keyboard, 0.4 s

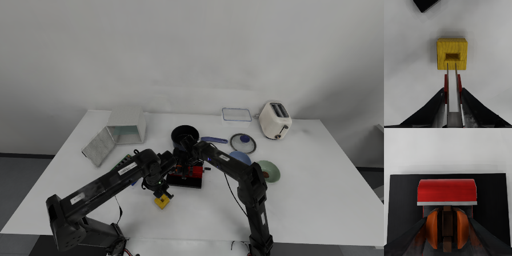R -45 767 414, -48 88 4, 10 1 99, 40. L -123 680 257, -1 100 0, 77 0 -63, 17. Camera 824, 2 73 68, 100 -3 0

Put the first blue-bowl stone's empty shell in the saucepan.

R> r39 w6 e1 j1 x6 L> x3
